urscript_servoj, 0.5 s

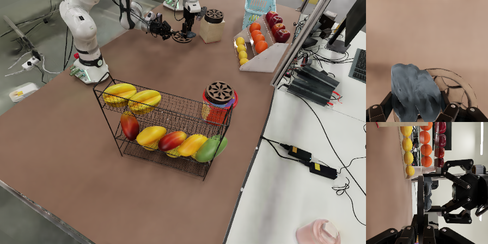R joints 64 37 26 -130 -102 78 72, 266 -57 137, 100 7 -1, 1 0 100, 11. L joints -38 29 -23 -104 14 130 -72, 344 -18 144, 0 -1 -100, 9 -100 1, 75. Camera 855 -1143 871, -23 54 -81, 88 47 6
servoj([1.1195, 0.6480, 0.4553, -2.2668, -1.7787, 1.3559, 1.2601]) # right
rq_move(224) # right
servoj([-0.6601, 0.4985, -0.4050, -1.8158, 0.2432, 2.2697, -1.2514]) # left
rq_move(35) # left

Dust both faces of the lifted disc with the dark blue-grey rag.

servoj([1.1198, 0.6420, 0.4542, -2.2703, -1.7798, 1.3555, 1.2578]) # right
rq_move(255) # right
servoj([-0.7010, 0.5437, -0.4018, -1.7590, 0.2555, 2.2543, -1.2664]) # left
rq_move(152) # left
